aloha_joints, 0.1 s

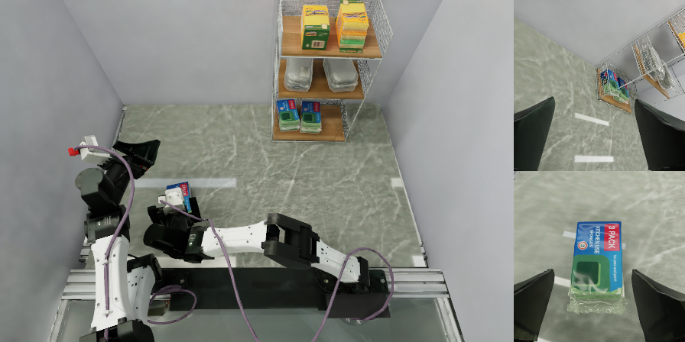R joints 83 135 103 -3 63 34, 212 244 117, 93 26 -26, 26 -96 -4, 84. L joints 17 39 35 2 26 -47, 295 296 311, 99 -15 -2, -8 -67 73, 85. Camera -170 0 974, 51 -1 -86, 0 -100 1
[0.289, 0.686, 0.615, 0.042, 0.453, -0.815, 1.00, 1.445, 2.359, 1.805, -0.048, 1.094, 0.599, 0.99]

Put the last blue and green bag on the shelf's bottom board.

[0.289, 0.686, 0.615, 0.042, 0.453, -0.815, 1.00, 1.452, 2.400, 1.818, -0.085, 1.124, 0.605, 1.00]
